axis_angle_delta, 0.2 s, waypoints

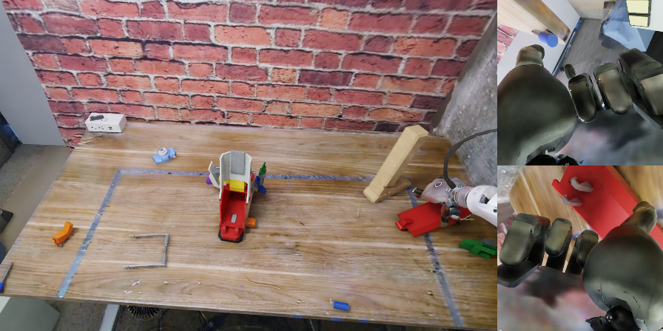R 636 -553 70, 13 -34 -93, -93 -36 0, 93, tips -14 -109 247, -12 -220 248, 12 -136 156, 36 -137 150, 50 -146 133. L 284 671 36, 86 9 -51, -10 100 0, 38, tips -43 147 230, -42 197 227, -16 150 130, 6 152 125, 21 163 111. Camera 35 -25 880, 68 4 -74, 7 -100 0

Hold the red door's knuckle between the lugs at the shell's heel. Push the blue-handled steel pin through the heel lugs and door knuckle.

right position: 0.1 -0.5 -1.4; rotation: 0.82 -0.20 -0.54 0.1; gripper: 9.6; thumb: 0.0 0.0 0.0; index: 0.0 0.1 0.0; middle: 0.0 0.0 0.0; ring: 0.0 0.0 0.0
left position: 1.1 0.1 -1.0; rotation: -0.49 0.64 0.58 0.8; gripper: 3.8; middle: 0.0 0.0 0.0; ring: 0.0 0.0 0.0
